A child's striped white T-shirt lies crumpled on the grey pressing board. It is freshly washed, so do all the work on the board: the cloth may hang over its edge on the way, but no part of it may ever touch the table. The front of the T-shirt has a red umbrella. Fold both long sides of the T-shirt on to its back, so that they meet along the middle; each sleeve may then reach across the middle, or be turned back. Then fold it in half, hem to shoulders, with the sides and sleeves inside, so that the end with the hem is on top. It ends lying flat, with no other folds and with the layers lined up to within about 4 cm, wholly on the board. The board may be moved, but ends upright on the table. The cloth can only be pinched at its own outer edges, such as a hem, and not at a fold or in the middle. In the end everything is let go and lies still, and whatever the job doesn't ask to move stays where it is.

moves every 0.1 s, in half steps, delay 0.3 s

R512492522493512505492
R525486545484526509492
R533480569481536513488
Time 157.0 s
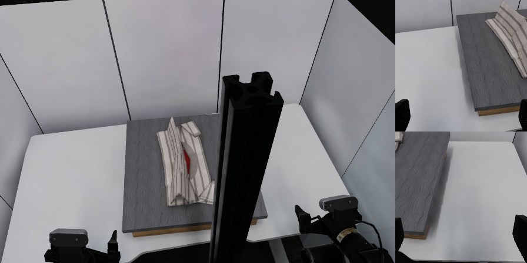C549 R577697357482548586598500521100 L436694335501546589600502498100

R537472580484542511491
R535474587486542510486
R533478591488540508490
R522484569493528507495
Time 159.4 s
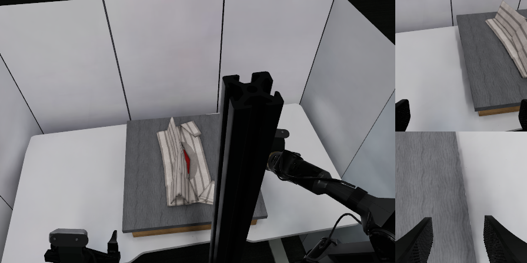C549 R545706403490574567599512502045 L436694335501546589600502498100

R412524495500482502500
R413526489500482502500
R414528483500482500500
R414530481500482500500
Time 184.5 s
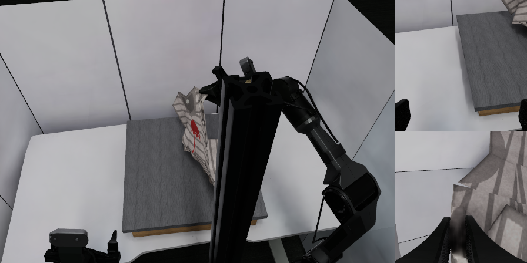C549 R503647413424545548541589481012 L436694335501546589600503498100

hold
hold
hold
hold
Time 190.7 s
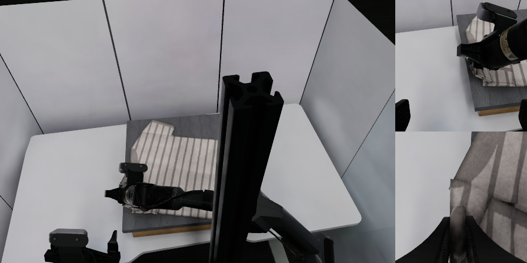C549 R440728383457576549590538520012 L436694335501546589600503498100

R497526491508498487490
R499526492508498487490
R501522492506498489490
R503516494505498493490
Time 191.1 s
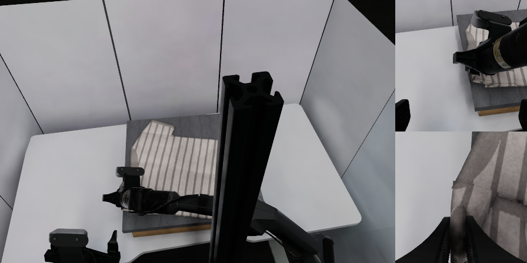C549 R438731382459577550591535521012 L436694335501546589600503498100

R505512497503500492490
R505510497503500494490
R505510497503500494490
R505512495503498494490
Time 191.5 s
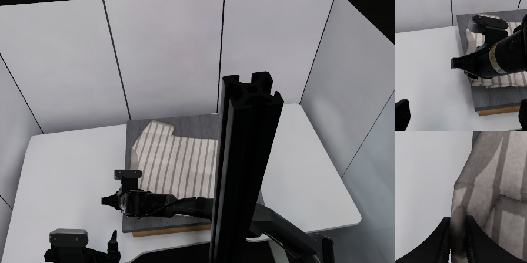C549 R438733381460577550592533521012 L436694335501546589600503498100

R505512495503500494490
R505510497
R504508499
R504504501
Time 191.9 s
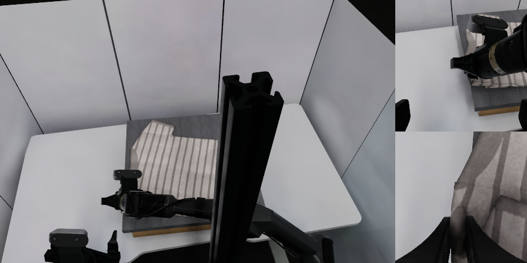C549 R438733381461577551592532522012 L436694335501546589600503498100

hold
hold
hold
hold
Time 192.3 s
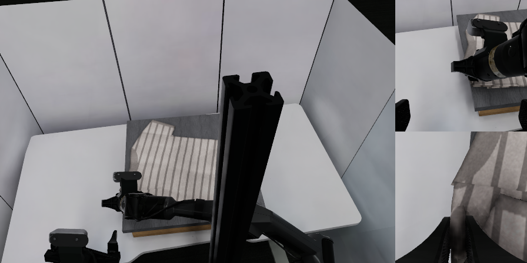C549 R439734381463577552593530522012 L436694335501546589600503498100

hold
R500498500500500502523
R498498500500500500523
R498496500500498502516
R496494501
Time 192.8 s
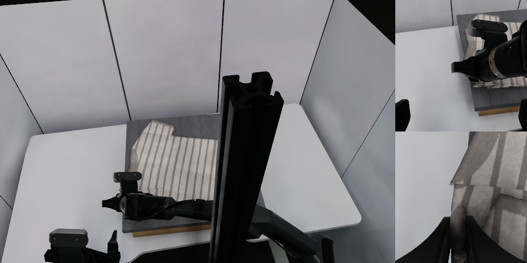C549 R439735381463577552593530522017 L436694335501546589600503498100

R498496502
R498496502
R498496500
R498496500
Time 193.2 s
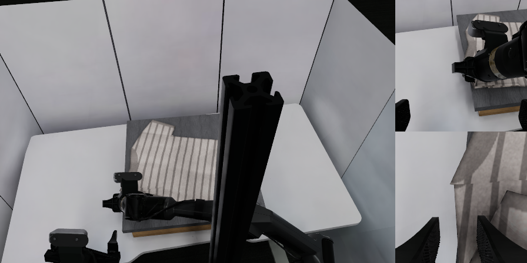C549 R439735381463577552593530522033 L436694335501546589600503498100

hold
hold
hold
hold
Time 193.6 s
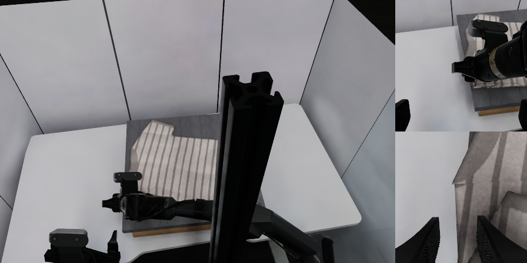C549 R439734380462577551593530523033 L436694335501546589600503498100

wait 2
R510474492501496496500
R519446483501492494500
R529446487502484488500
R534462492503476482500
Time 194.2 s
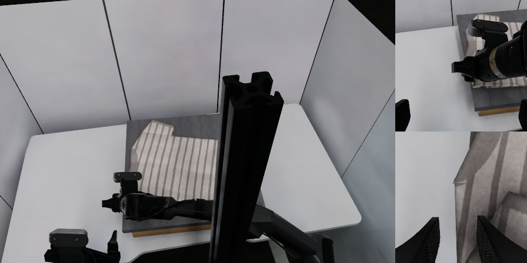C549 R439733380462577551592531523033 L436694335501546589600503498100

R535490500504468476506
R534506504505464474506
R532512512507462475506
R530510515506460477500
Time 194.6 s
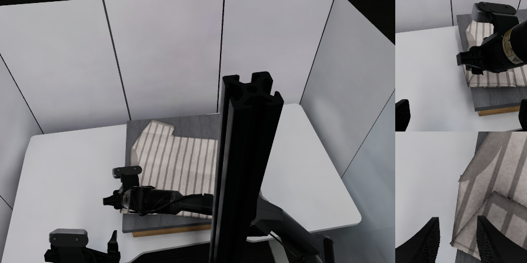C549 R443725377460579547590524536035 L436694335501546589600503498100

R528508513505458481500
R528506511505458483500
R528504511507458485505
R530504511507456485505
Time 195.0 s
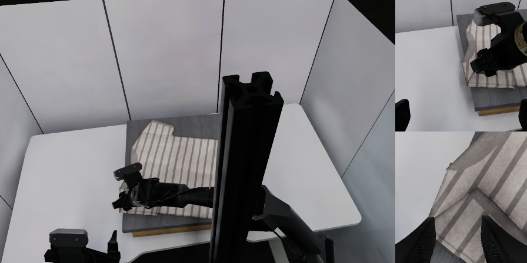C549 R448727379462584540582510556041 L436694335501546589600503498100

R530504511509456485506
R531502510508456487500
R533502510508456489500
R533502510508456491500
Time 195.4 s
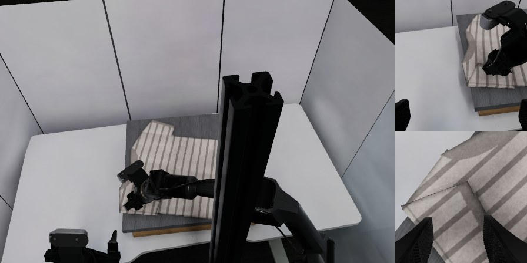C549 R454728380461586532566501575047 L436694335501546589600503498100

R531500510509458494500
R527500509509462495500
R521498506509468495500
R511498504504482499500
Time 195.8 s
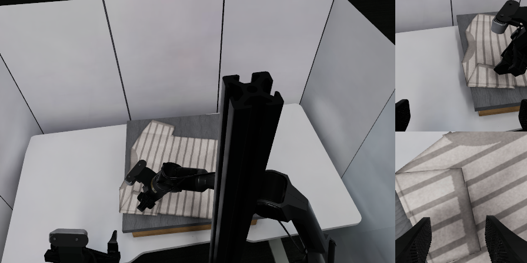C549 R460728381459588526545495589048 L436694335501546589600503498100

R509498504504486499500
R509500506504486501500
R513500506504482499500
R515500507506482499500
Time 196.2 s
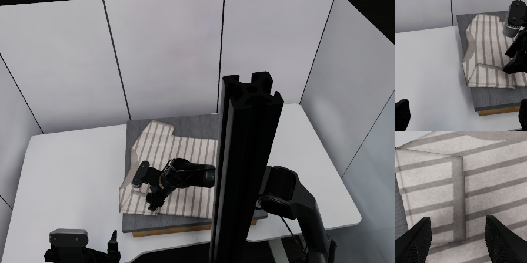C549 R464728382458588523531490595048 L436694335501546589600503498100

R513498506504484499500
R505498505502492500500
R501498504
hold
